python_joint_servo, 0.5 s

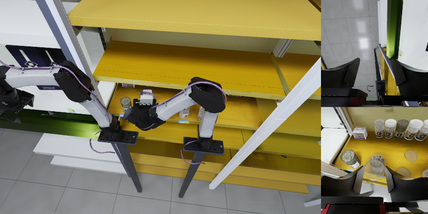R joints 92 94 47 -3 74 54, 142 103 125, 96 21 -20, 20 -98 -9, 58. L joints 98 102 100 -60 9 9, -33 632 205, 9 48 -87, 100 -7 6, 87. Camera -421 -54 841, 61 8 -79, 12 -99 0
right.servo_j([1.612, 1.635, 0.815, -0.056, 1.298, 0.943])
right.gripper.move(0.058)
left.servo_j([1.704, 1.773, 1.741, -1.049, 0.150, 0.151])
left.gripper.move(0.087)

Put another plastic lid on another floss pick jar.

right.servo_j([1.611, 1.637, 0.819, -0.095, 1.297, 0.945])
right.gripper.move(0.047)
